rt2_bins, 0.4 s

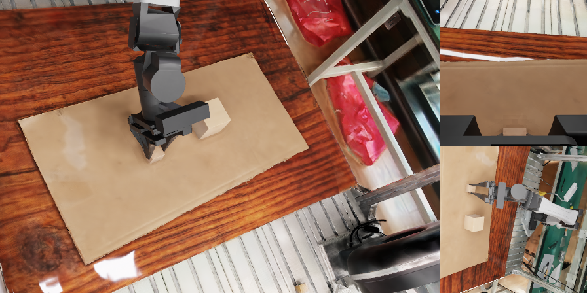R 565 -84 30, 72 10 -68, 13 -99 0, 25. Camera 798 -371 753, -24 50 -83, 38 84 39

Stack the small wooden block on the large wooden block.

0 130 128 151 126 122 128 249
